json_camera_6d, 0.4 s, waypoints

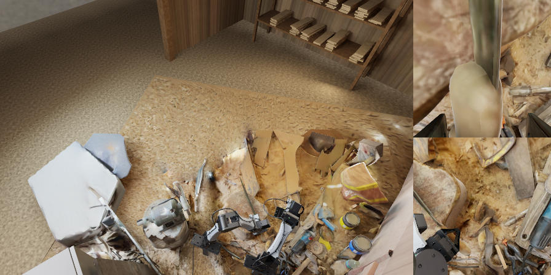R 503 493 1540, 18 20 96, 92 30 -24, 98. L 403 676 1788, 42 38 83, 87 -44 -24, 56. Camera 1846, 0 -61 -79
{"right": {"position": [0.503, 0.493, 1.540], "rotation": [0.335, -0.933, 0.132, 0.925, 0.299, -0.237], "gripper": 0.098}, "left": {"position": [0.403, 0.676, 1.788], "rotation": [-0.277, -0.816, 0.508, 0.867, -0.440, -0.235], "gripper": 0.056}}

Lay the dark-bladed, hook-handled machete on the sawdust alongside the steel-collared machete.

{"right": {"position": [0.502, 0.492, 1.540], "rotation": [0.335, -0.933, 0.131, 0.925, 0.299, -0.236], "gripper": 0.098}, "left": {"position": [0.403, 0.677, 1.795], "rotation": [-0.290, -0.817, 0.498, 0.870, -0.442, -0.219], "gripper": 0.056}}
